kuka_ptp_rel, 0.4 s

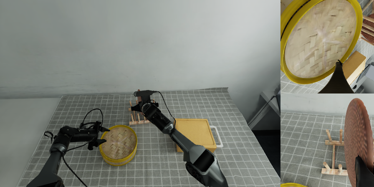R joints 38 127 -129 -27 50 40, 512 31 247, 76 18 -62, 20 -98 -5, 7. L joints 13 89 -62 -51 59 -19, 360 232 177, 39 -58 -71, 69 -33 65, 51. Camera -41 29 890, 70 1 -71, -1 -100 -3

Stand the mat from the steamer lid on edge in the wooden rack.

R: PTP_REL {A1 0.82, A2 1.61, A3 -0.31, A4 -6.31, A5 -0.44, A6 3.55}
R: GRIP(0.0)
L: GRIP(50.3)
